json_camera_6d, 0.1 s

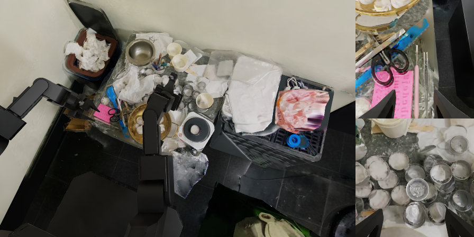R -25 -102 1025, 25 -29 92, 90 42 -11, 65. L -349 -14 1029, 63 45 63, -39 89 -25, 41. Camera 1062, 0 -27 -96
{"right": {"position": [-0.025, -0.102, 1.025], "rotation": [0.352, -0.862, -0.366, 0.903, 0.416, -0.111], "gripper": 0.065}, "left": {"position": [-0.349, -0.014, 1.029], "rotation": [0.674, 0.093, -0.733, -0.391, 0.886, -0.248], "gripper": 0.041}}

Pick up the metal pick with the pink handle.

{"right": {"position": [-0.023, -0.101, 1.027], "rotation": [0.356, -0.866, -0.352, 0.902, 0.417, -0.113], "gripper": 0.066}, "left": {"position": [-0.355, -0.016, 1.028], "rotation": [0.682, 0.097, -0.725, -0.393, 0.885, -0.251], "gripper": 0.040}}
